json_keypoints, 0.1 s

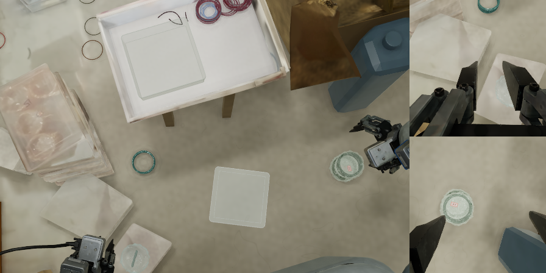R 263 -361 212, 17 30 -94, 93 25 25, 88. L 227 244 216, 47 -24 -85, -48 -88 -2, 27. Camera 139 45 1330, 22 -6 -97, -29 -96 0
{"right": {"points": [242.1, -397.5, 324.3, 212.1, -375.1, 198.1, 313.3, -347.6, 225.5]}, "left": {"points": [170.5, 272.3, 318.1, 216.0, 223.2, 215.9, 238.2, 264.2, 216.7]}}

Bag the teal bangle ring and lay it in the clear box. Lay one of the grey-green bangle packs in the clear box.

{"right": {"points": [240.1, -392.3, 303.4, 205.2, -382.1, 177.0, 304.1, -344.4, 198.9]}, "left": {"points": [163.7, 265.9, 301.4, 204.6, 218.3, 196.6, 227.3, 258.3, 197.4]}}
